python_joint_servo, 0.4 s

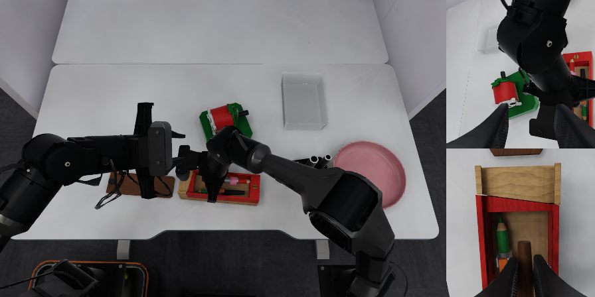R joints 51 118 -84 6 54 -39, 260 33 91, 0 18 -98, 100 -8 -2, 12. L joints -27 67 -66 -26 54 78, 236 84 340, 38 -62 -69, -88 -2 -47, 37. Camera -4 -4 876, 41 0 -91, 0 -100 0
right.servo_j([0.885, 2.055, -1.474, 0.109, 0.941, -0.684])
right.gripper.move(0.012)
left.servo_j([-0.469, 1.169, -1.143, -0.453, 0.937, 1.353])
left.gripper.move(0.037)

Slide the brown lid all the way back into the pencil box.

right.servo_j([0.892, 2.056, -1.489, 0.104, 0.936, -0.682])
right.gripper.move(0.000)
left.gripper.move(0.038)
